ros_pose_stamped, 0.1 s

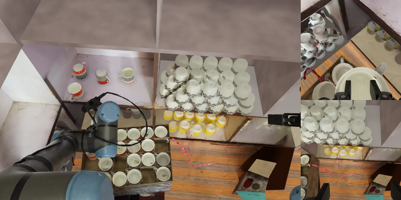R 372 -372 431, 48 -1 -88, -1 -100 1, 88. L 524 274 63, 28 35 -90, 72 -69 -4, 31. Camera 79 26 1027, 51 0 -86, 0 -100 0
right_pose: {position: {x: 0.3721, y: -0.3723, z: 0.4308}, orientation: {x: 0.969, y: -0.005, z: 0.246, w: 0.006}}
right_gripper: {position: 0.0876}
left_pose: {position: {x: 0.5241, y: 0.2737, z: 0.0633}, orientation: {x: -0.898, y: -0.376, z: -0.202, w: 0.107}}
left_gripper: {position: 0.0308}

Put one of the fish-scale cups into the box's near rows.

left_pose: {position: {x: 0.4573, y: 0.2946, z: 0.0515}, orientation: {x: -0.830, y: -0.508, z: -0.183, w: 0.142}}
left_gripper: {position: 0.0599}
